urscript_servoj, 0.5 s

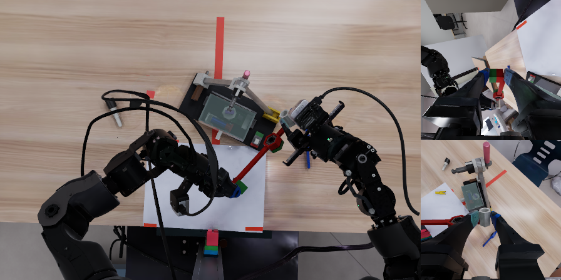R joints 30 57 -42 92 57 24 -37, 349 -137 202, 47 54 -70, 76 -65 0, 22. L joints -46 -35 67 90 70 0 -68, 192 -31 199, -39 -73 -56, 37 43 -82, 28. Camera 222 20 1209, 7 0 -100, 4 -100 0
servoj([0.5278, 1.0002, -0.7249, 1.6100, 0.9962, 0.4256, -0.6467]) # right
rq_move(195) # right
servoj([-0.7989, -0.6023, 1.1696, 1.5682, 1.2276, 0.0041, -1.1936]) # left
rq_move(179) # left

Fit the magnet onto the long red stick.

servoj([0.5310, 1.0006, -0.7265, 1.6128, 0.9984, 0.4237, -0.6529]) # right
rq_move(255) # right
servoj([-0.7954, -0.5959, 1.1782, 1.5104, 1.2321, 0.0593, -1.2081]) # left
rq_move(255) # left
